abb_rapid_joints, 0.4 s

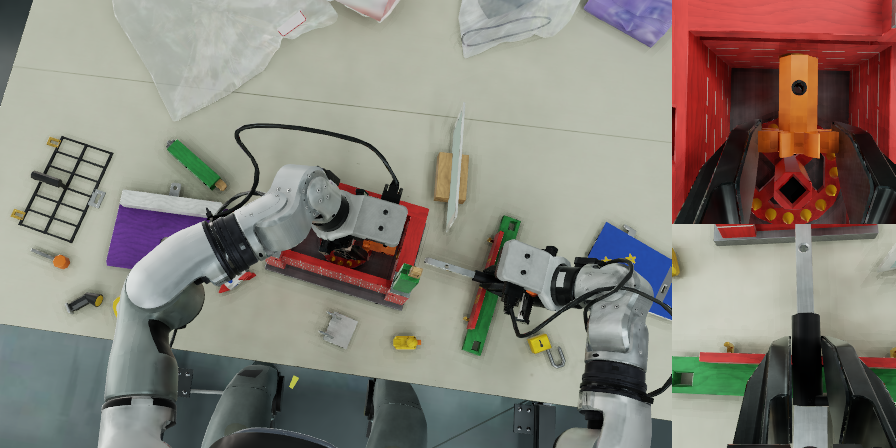R joints -44 -60 29 32 20 -2 82, 294 -199 52, 8 66 -74, 99 -13 -1, 15. L joints -83 29 -63 23 -22 38 -65, 314 -29 66, -7 -50 -87, -99 11 2, 36. Camera 141 -16 837, 24 4 -97, 17 -98 0
T_ROB_R: MoveAbsJ [-44.4,-60.2,28.9,31.9,20.5,-2.0,82.3], vmax, fine, tool0;
T_ROB_R: g_MoveTo 15.0;
T_ROB_L: MoveAbsJ [-82.7,29.1,-63.1,22.5,-21.9,38.2,-65.1], vmax, fine, tool0;
T_ROB_L: g_MoveTo 36.0;

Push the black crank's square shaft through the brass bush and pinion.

T_ROB_R: MoveAbsJ [-44.4,-59.9,29.5,29.8,20.9,-0.2,80.8], vmax, fine, tool0;
T_ROB_R: g_MoveTo 0.0;
T_ROB_L: MoveAbsJ [-81.9,28.0,-63.9,23.4,-20.9,36.8,-63.9], vmax, fine, tool0;
T_ROB_L: g_MoveTo 0.0;
